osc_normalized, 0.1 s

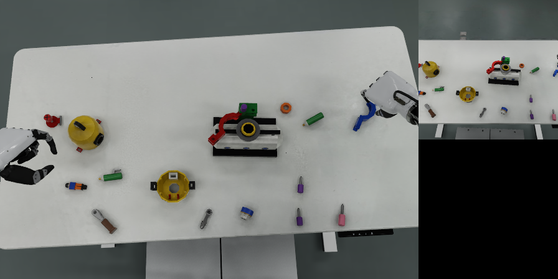R 518 -389 83, -2 8 -100, 86 51 3, 29, tips -42 125 188, -45 173 205, -49 122 151, -69 128 142, -89 134 133. L 349 346 220, -1 -65 -76, 99 -12 9, 22, tips 37 99 198, 41 158 210, 44 111 155, 65 115 148, 87 119 142. Camera 158 27 959, 30 0 -95, 0 -100 0

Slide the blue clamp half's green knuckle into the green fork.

[-0.001, -0.011, -0.016, -0.017, -0.002, -0.004, 0.28, 0.000, 0.000, 0.000, 0.000, 0.000, 0.000, 0.000, 0.000, 0.000, 0.000, 0.000, 0.000, 0.000, 0.000, 0.000, 0.000, 0.000, 0.000, 0.000, 0.000, 0.000, 0.51, 0.000, 0.000, 0.000, 0.000, 0.000, 0.000, 0.000, 0.000, 0.000, 0.000, 0.000, 0.000, 0.000, 0.000, 0.000]
